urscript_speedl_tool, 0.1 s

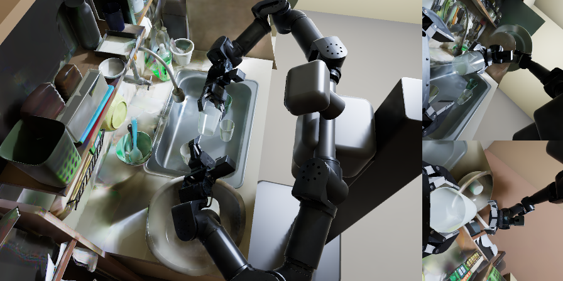R -3 940 680, -20 17 -96, -71 -71 2, 81. L -4 924 545, 21 27 94, 63 70 -34, 107. Camera 1336, 0 85 52, 100 0 0

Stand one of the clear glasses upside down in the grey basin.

speedl(in_tool([0.102, 0.055, 0.099, -0.31, 0.29, 0.00]), a=5) # right
rq_move(103) # right
speedl(in_tool([0.058, -0.081, 0.069, 0.53, 0.50, -0.01]), a=5) # left
rq_move(1) # left
